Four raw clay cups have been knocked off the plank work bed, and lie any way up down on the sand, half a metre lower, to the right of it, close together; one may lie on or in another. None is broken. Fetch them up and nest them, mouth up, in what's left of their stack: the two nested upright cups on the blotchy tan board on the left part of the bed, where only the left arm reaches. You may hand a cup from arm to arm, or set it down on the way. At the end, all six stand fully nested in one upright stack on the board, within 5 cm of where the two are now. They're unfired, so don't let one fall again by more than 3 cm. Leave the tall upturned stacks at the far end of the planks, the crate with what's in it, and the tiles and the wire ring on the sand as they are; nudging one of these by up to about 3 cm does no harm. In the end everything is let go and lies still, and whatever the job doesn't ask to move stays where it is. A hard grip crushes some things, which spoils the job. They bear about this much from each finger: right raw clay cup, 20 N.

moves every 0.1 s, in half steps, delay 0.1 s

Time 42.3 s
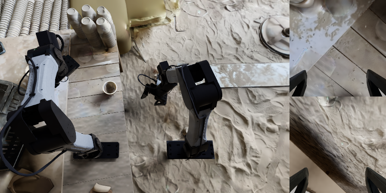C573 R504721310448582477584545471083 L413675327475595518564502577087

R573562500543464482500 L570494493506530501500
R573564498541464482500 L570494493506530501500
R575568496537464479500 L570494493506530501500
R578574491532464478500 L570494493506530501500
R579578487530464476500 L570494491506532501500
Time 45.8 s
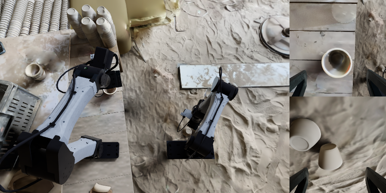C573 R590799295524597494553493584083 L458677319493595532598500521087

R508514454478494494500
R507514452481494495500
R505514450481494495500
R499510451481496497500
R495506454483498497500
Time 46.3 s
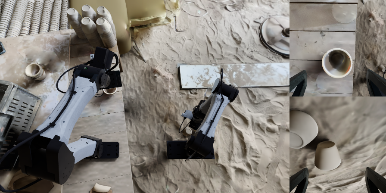C573 R593801295526596492550494587083 L458677319493595532598500521087

R492502457483498497500
R492502459485500497500
R492502459485500497500
R492502459486500499500
R491502463487500498500
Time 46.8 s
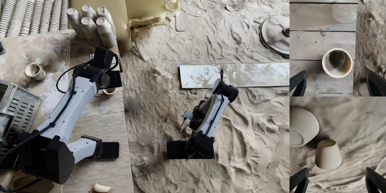C573 R593801293527596490549495587083 L458677319493595532598500521087

R492502471490500500500
R495500483494500499500
R499500494
hold
hold
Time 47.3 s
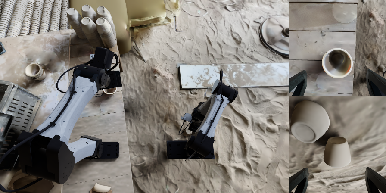C573 R592802289527595485549500587083 L458677319493595531598500521087

hold
R503516493500486508500 L500520500
R503534485496470513500 L500540500
R509556482497468515500 L500558498
R510564490500472512500 L499564496
R511556504504478509500 L500552500
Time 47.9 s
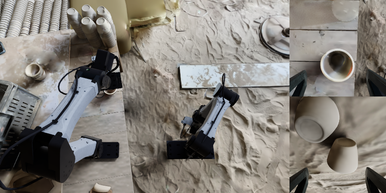C573 R593807284525595483541506591083 L457682318493595531598501521087

R513546514507484507500 L501538504
R514538518507488505500 L503532504
R511534516507492503500 L502530502
R507528513505494503500 L500528498
R503524507505496503500 L500526498
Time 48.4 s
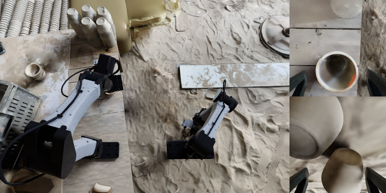C573 R595816284524596485534506594083 L458688319493595531598500521087

R501522508 L499524496
R501520506 L499524494
R501520508505498503495 L499526494500500500495
R501518506503498504495 L499526492498500500495
R501514506503498504495 L499522494498500500495
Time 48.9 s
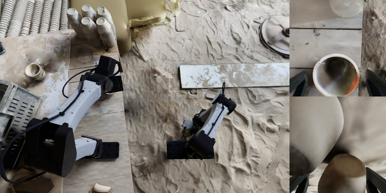C573 R596820283525596485533506594079 L458691319493594532598500521084

R499508506503498504495 L499518494498500500495
R500504508503500504495 L499514492500500500495
R498504509503500504495 L498514490498500500495
R498504509505500503495 L498514490498500500495
R497504507505500503495 L498512490498500500495
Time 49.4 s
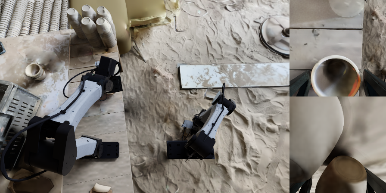C573 R597821283525596485533506594071 L458692320493594532598500521076

R497504507503500504495 L499510492498500500495
R499502504502500502495 L499504496500500500495
R499502504502500502495 L502500500500500498495
R498500500500500502495 L502500500500500498495
R500500500500500500495 L502500498500500500495
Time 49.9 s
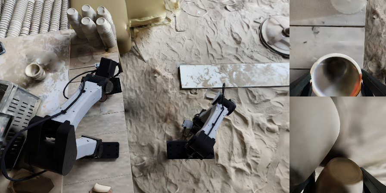C573 R596821284523596487533505594062 L458693319493595531598500521068

R500500500500500500495 L502500498500500500495
R500500500500500500495 L500500498500500500495
R500500500500500500495 L500500498500500498508
R500500500500500500495
R500500500500500500508
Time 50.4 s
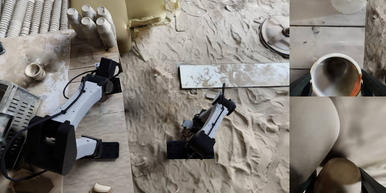C573 R596821284523596487533505594059 L458693319493595531598500521068

hold
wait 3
R516480517504500497500 L502492500
R531462535507500495500 L502484498
R531462537507500493500 L502484500
R537450544509500492500 L502468500
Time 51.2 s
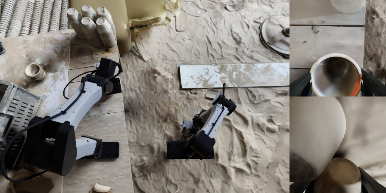C573 R595820283522597486533506594059 L458693318493595531598500521068

R536440542508500490500 L501452506
R526424530507500493500 L486438511502492502500
R521416527507500493500 L471428518506484501500
R510412529513508495500 L452436517504476501500
R502410532518514497500 L438446516502470502500
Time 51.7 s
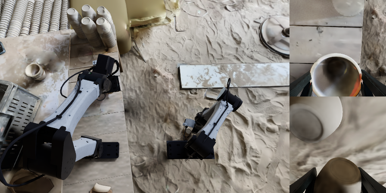C573 R596809284521597486533506594059 L456687318493595530597499524068

R486412535522524498500 L434456515500466502500
R477418539525530501500 L432460515503466504500
R465422543527534503500 L432464517503466504500
R459426542530538507500 L430466517503464504500
R455428543530542509500 L428468520501464504500
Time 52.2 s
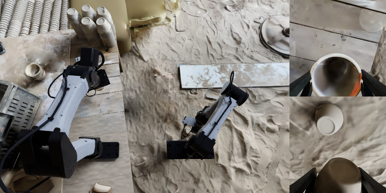C573 R588793283516598490545502589059 L444681320488595528590498544068

R451430542529546511500 L426470520501464506500
R447430545527548513500 L426474518499464506500
R445430545527550515500 L424474518499464506500
R443432543524550518500 L424474518499466506500
R441432542522550520500 L424474518501466506500
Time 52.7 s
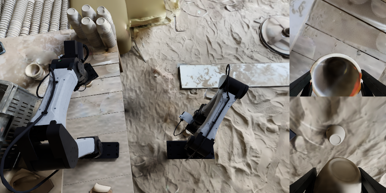C573 R576780285505600497565499576059 L432677323482595524578499562068

R439432544518550521500 L424476516501466506500
R437428542517550523500 L423476514499466506500
R436428541513550526500 L424474516499466506500
R433428535510550529500 L424474516499468506500
R431428531506548529500 L423474514499468506500
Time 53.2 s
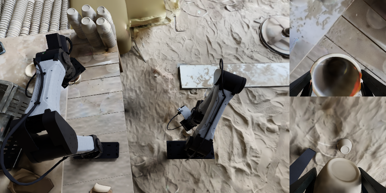C573 R564768289493600505582503557059 L419674326477595520564499577068

R428428530502546530500 L423476513499468504500
R426426528498546533500 L421478511499468504500
R426426526496546533500 L423478511497470505500
R425426522492546534500 L423478511497470507500
R422426519488544535500 L425478510497472507500
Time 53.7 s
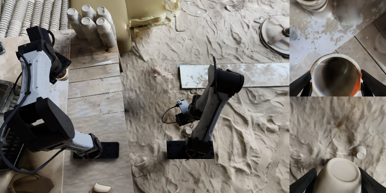C573 R552755294478597509592517536059 L406671329474595516548498588068

R422426517484544534500 L424478508497472507500
R422426517480544534500 L422478507497472505500
R421426515478544535500 L426480506497472505500
R421424513474542533500 L430482505495474505500
R421424511470542534500 L439486501495478505500
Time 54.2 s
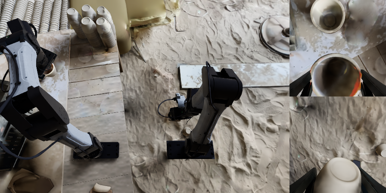C573 R538742296464593506593535513059 L393668332471595512533498594068

R422422517469540532500 L445486500495480505500
R422420519467540531500 L457490498495484505500
R422420517465540531500 L465490496495488505500
R421418515463540529500 L475494497495492505500
R422418517460540528500 L481494495495494505500
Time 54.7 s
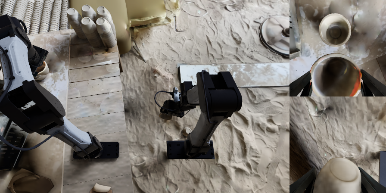C573 R525730298450587498586549486059 L386666333470595509525498597068

R422414517458538526500 L483496497495494505500
R422414519458536526500 L481496497497494505500
R422412519456536525500 L481496497497496507500
R422412517453534523500 L482496499497496507500
R441430513465526519500 L484496499497496505500
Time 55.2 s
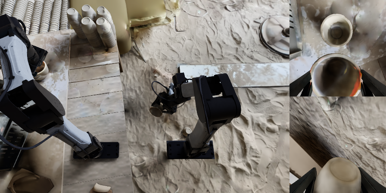C573 R512717301439578488574551456059 L386666333470595508524499597068

R447432512468524516500 L488496500
R451436509470522516500 L495498497
R448434514472518515500
R454442517482514514500
R460446516486512513500
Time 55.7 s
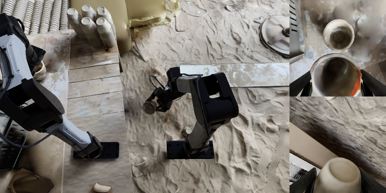C573 R504709302433571481564544437059 L384666333468595506523501597068

R465452511486512511500
R466452513488510510500
R468452516492508510500
R468454516494506509500
R470456514494506509500
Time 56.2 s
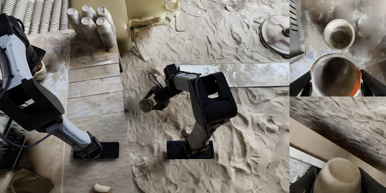C573 R501705303430568477560537429059 L384666332468595506523501597068

R470458512494506511500
R472460511496506511500
R476464511498504511500
R480468512501502508500
R482470514504502509500
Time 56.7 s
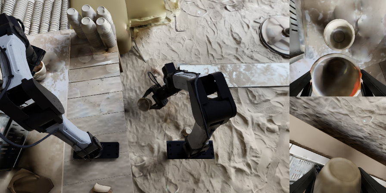C573 R499703303429566476557534425059 L384666332468595506523501597068

R482470514506500509500
R482472514506500509500
R486474513505500507500
R489480508505500505500
R495488505
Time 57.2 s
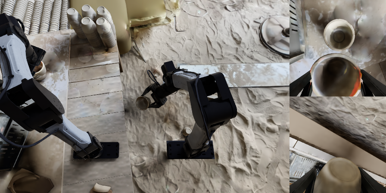C573 R497700304427564476556536425059 L384666332468595506523501597068

hold
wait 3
L479498508
L458498516
L437500524
L428508530
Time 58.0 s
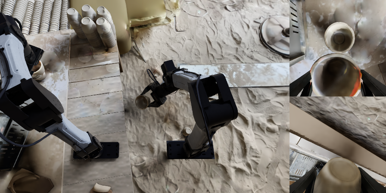C573 R496699304426564477555537425059 L381664333468594507521500598068

L437532524498504498500
L447546522496506499500
L465562517498508498500
L473568519500506500500
L483564519502506502500
